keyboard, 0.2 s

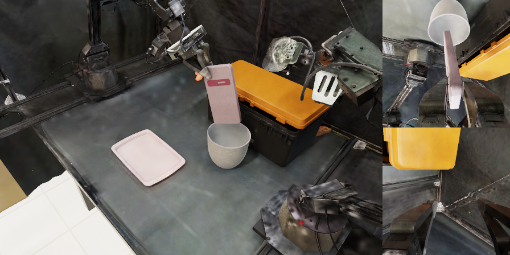R 342 318 554, 43 67 60, 39 -74 55, 58. L 45 328 618, 54 81 -22, 37 1 93, 16. Camera 610, 0 63 77, 100 0 0

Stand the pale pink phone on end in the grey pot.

R> x1 L> x16
